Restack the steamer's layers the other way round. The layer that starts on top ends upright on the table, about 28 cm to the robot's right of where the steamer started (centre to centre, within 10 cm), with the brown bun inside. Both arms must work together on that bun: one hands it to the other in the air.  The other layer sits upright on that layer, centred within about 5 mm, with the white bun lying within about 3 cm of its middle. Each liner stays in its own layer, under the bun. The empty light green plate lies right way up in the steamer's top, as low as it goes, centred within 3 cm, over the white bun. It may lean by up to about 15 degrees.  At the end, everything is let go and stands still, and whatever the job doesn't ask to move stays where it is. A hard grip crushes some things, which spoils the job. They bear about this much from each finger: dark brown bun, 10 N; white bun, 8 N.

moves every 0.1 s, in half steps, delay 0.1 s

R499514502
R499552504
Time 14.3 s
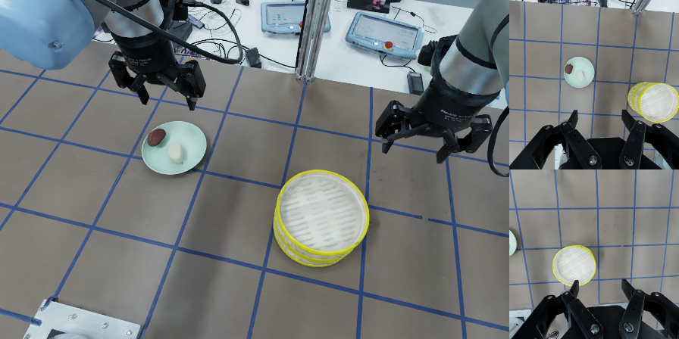C561 R571614317503600498597497475087 L462611345501600506599500484088

R499608504501498503500
R496668499
R492716485
R489742469503498505500
R484744451
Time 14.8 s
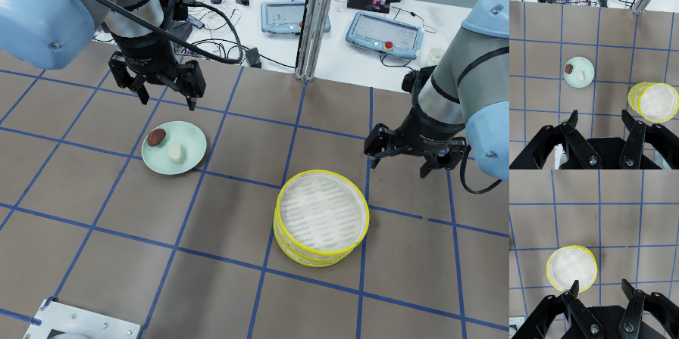C561 R571635317502600499597498476087 L462611345501600506599500484088

R483720442
R486672445
R490614459
R494568473
R496536486
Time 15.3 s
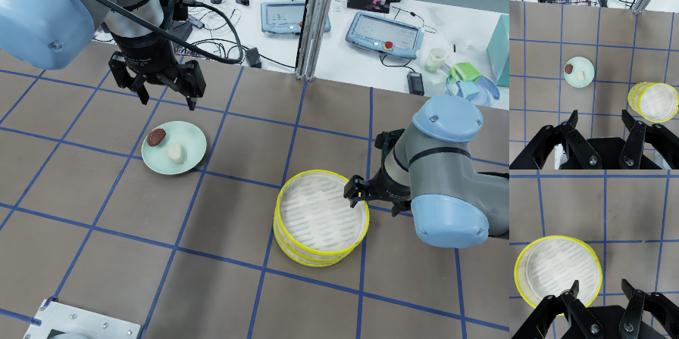C561 R569662310500600500597499477087 L462611345501600506599500484088

R498518493
R499508497
R501504498
hold
hold
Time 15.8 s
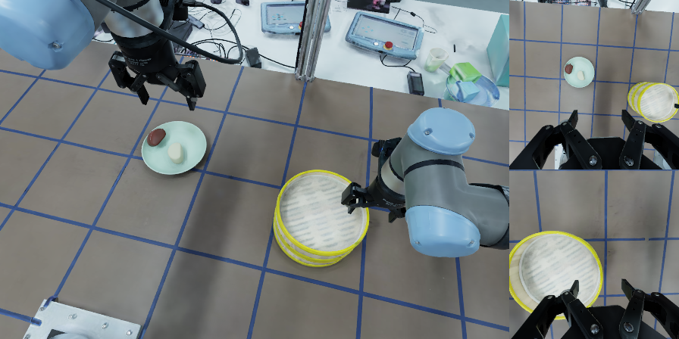C561 R568664309500600500597500477087 L462611345501600506599500484088

hold
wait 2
R502510501500498500460
R504520501500498500460
R504520501500498500460
R506526500
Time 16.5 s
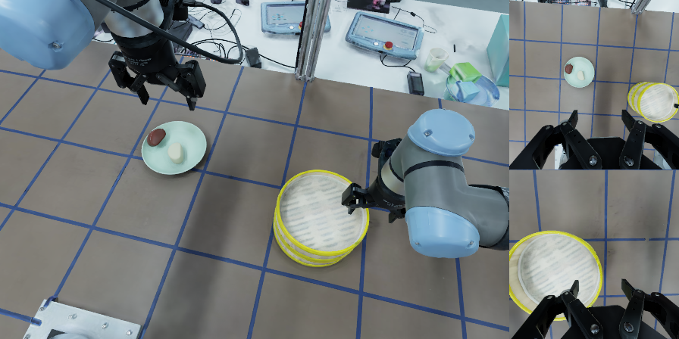C561 R569665309500600500597500477073 L462611345501600506599500484088

R506528500500500500460
R506526500500500500471
R504524499500500500483
R503522499500500500483
R501518498500500500494
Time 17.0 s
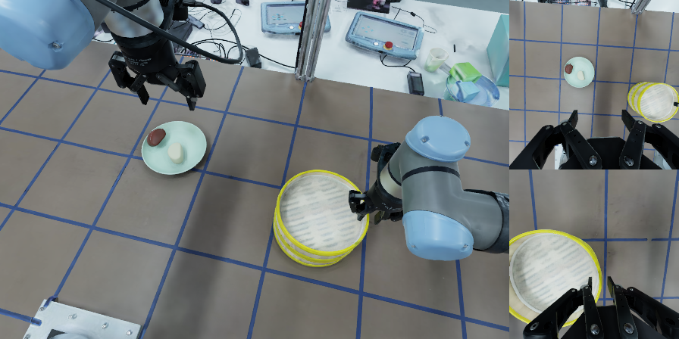C561 R570669309500600500597500477030 L462611345501600506599500484088

R500516500
R500512500500500500470
R500508500500500500470
R500504500500500500470
hold
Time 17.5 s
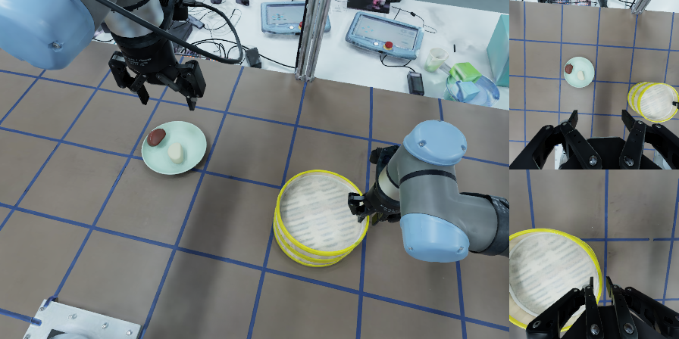C561 R570671309500600500597500477016 L462611345501600506599500484088

R500500500500500500484
R500498500500500500491
R500498500500500500491
R500496500500500500491
R500482500
R500468500
R500456500
R500446500
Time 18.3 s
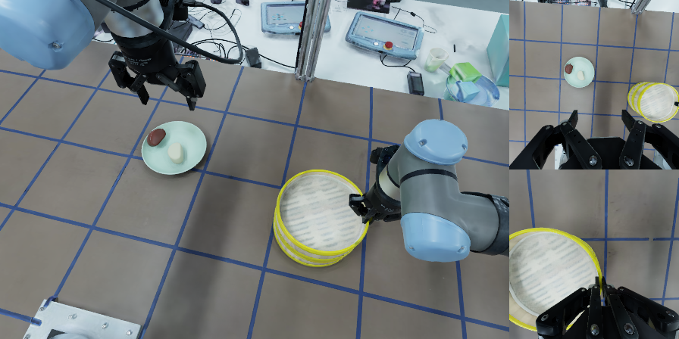C561 R570669309500600499597500477008 L462611345501600506599500484088

R500456500
R500466500
R499478502
R499488502
R499492502
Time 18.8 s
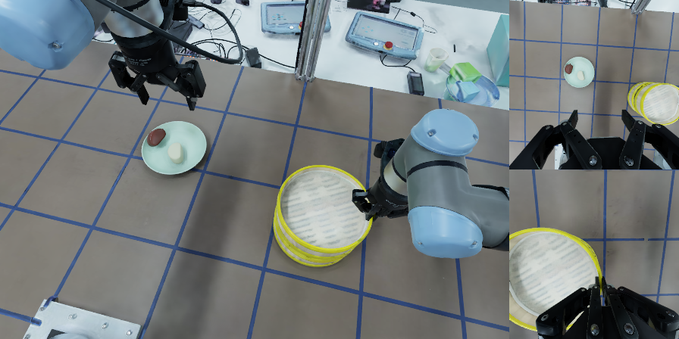C561 R570664309500600499597500477008 L462611345501600506599500484088

R499494502
R500496500
hold
hold
hold
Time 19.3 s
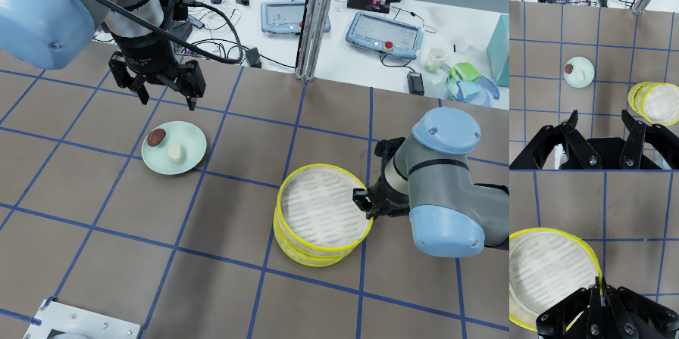C561 R570663309500600500597500477008 L462611345501600506599500484088

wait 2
R518502502
R571506502
R645512498
R723518485
R787522463
R739518462
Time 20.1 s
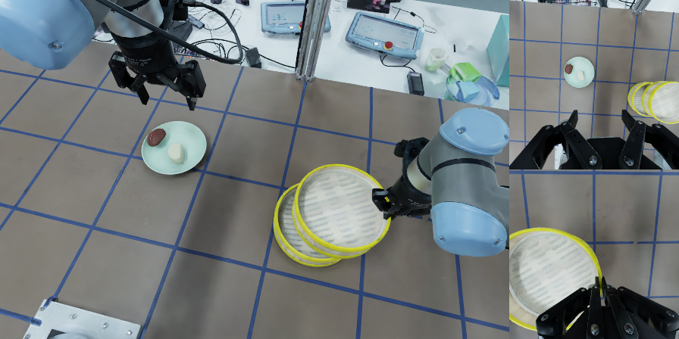C561 R588665309500600500597500477008 L462611345501600506599500484088

R757518439
R751518418
R696514430
R684512422
R641510433
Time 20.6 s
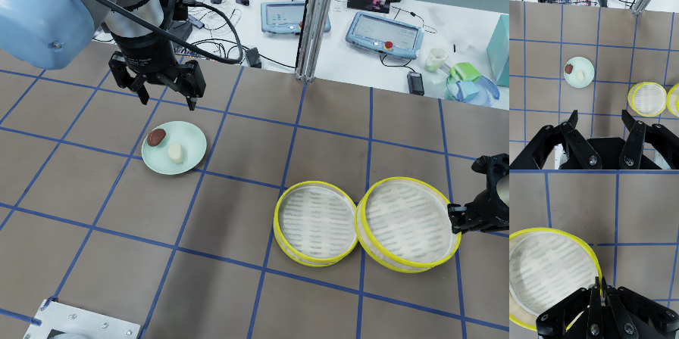C561 R622667300500600500597500477008 L462611345501600506599500484088

R597506451
R563504467
R533502481
R518502491
R508502496
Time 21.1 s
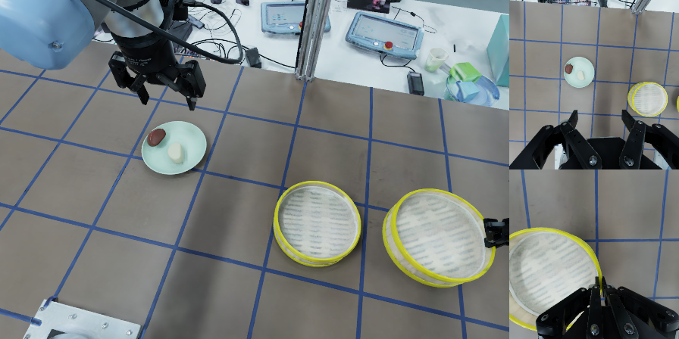C561 R636668293500600500597500477008 L462611345501600506599500484088

R505502497
R503502499
hold
hold
hold
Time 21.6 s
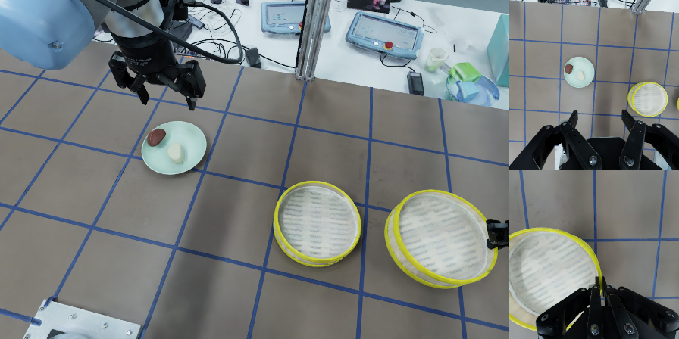C561 R637668293500600500597500477008 L462611345501600506599500484088

hold
R497512501
R497524501
R497534501
R497540501
R498544499
R500548500
R500548500
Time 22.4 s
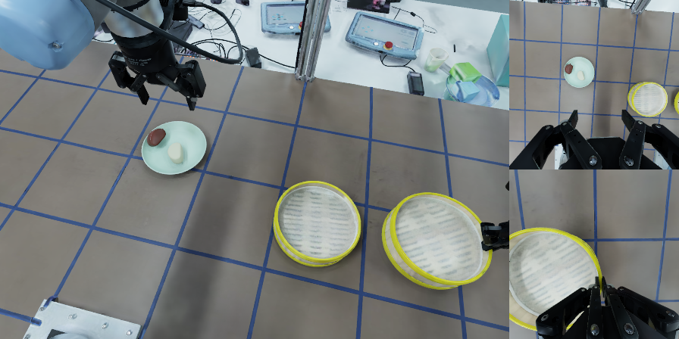C561 R637674293500600500597500477008 L462611345501600506599500484088

R500550500
R500550500
R500550500
R500548500
R498540499
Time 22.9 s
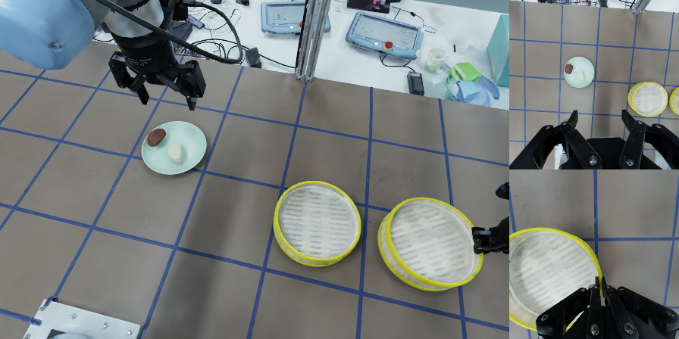C561 R637681293500600500597500477008 L462611345501600506599500484088

R498532499
R498524499
R500518500
R500510500500500500522
R499506502500500500522
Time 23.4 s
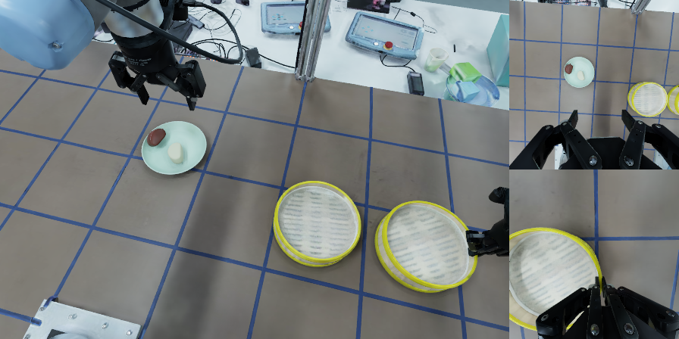C561 R637685293500600500597500477008 L462611345501600506599500484088

R499502502500500500522
R500500500500500500522
R500470500500500500540
R500440500500500500540
R500410500500500500540
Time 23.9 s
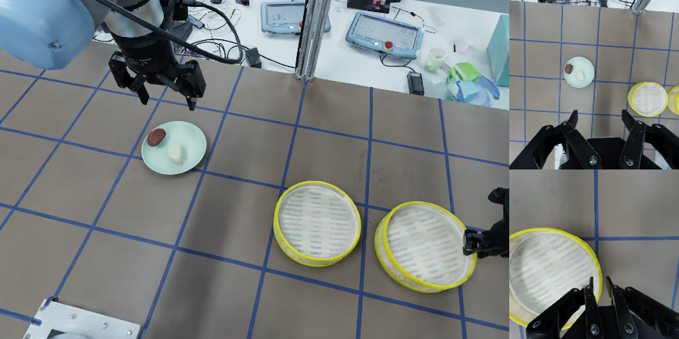C561 R637684293500600500597500477030 L462611345501600506599500484088

R500390500500500500540
R500410500500500500526
R500436500500500500511
R500462500
R500480500
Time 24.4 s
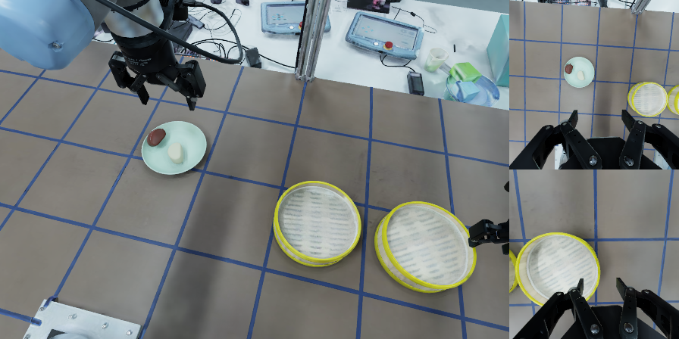C561 R636672293500600500597500477070 L462611345501600506599500484088

R500490500
hold
hold
R500506500
R500508500
